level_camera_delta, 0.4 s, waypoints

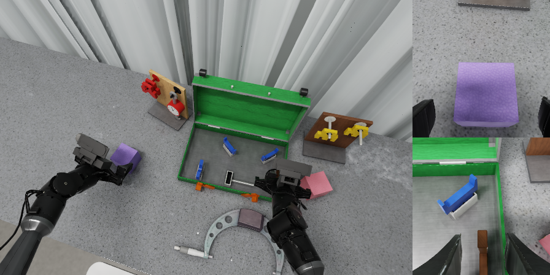R 211 725 247, 18 69 70, 97 0 -24, 37. L -267 722 293, 34 71 62, 88 -1 -47, 91. Camera 807, 0 89 45, 100 0 0

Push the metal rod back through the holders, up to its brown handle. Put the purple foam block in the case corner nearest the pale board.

R501530514500499500499 L511535521501501501501
